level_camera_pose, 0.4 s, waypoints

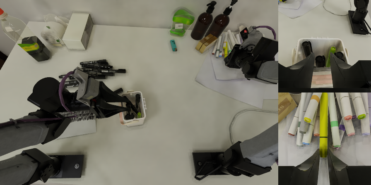R 449 539 418, 11 53 84, 99 0 -13, 14. L -44 409 135, 100 1 6, 6 -10 -99, 28. Camera 564, 0 92 39, 100 -1 0
R612635355511553584599500487014 L489602284600501506506490401028

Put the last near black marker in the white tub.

R611631342511553584599500487000 L486596288599515506507493400027
